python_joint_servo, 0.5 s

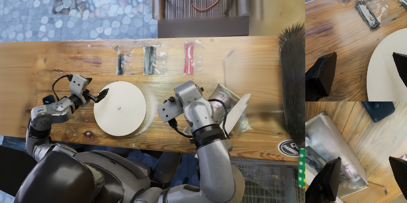R joints -119 -62 108 -1 24 -7 72, 284 -120 95, -1 -1 -100, 64 77 -1, 69. L joints 12 56 41 -45 -98 71 34, 233 223 48, 74 -11 -66, -13 -99 2, 79. Camera 221 -146 708, 5 22 -97, 39 -90 -19
right.servo_j([-2.081, -1.088, 1.887, -0.017, 0.420, -0.122, 1.260])
right.gripper.move(0.069)
left.servo_j([0.212, 0.986, 0.709, -0.788, -1.715, 1.238, 0.585])
left.gripper.move(0.079)

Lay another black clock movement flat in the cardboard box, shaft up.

right.servo_j([-2.079, -1.070, 1.874, -0.032, 0.396, -0.190, 1.247])
right.gripper.move(0.070)
left.servo_j([0.334, 0.937, 0.836, -0.812, -1.747, 1.180, 0.631])
